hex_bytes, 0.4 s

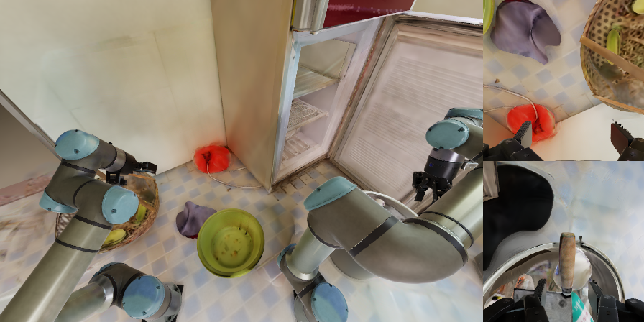R 638 581 340, 0 92 -40, 2 -40 -92, 50. L -407 546 479, -1 88 48, -100 -1 1, 88. Camera 967, -2 72 70, 100 2 0

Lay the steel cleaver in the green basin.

7EA802ACD8008008006DC800800800800800800000
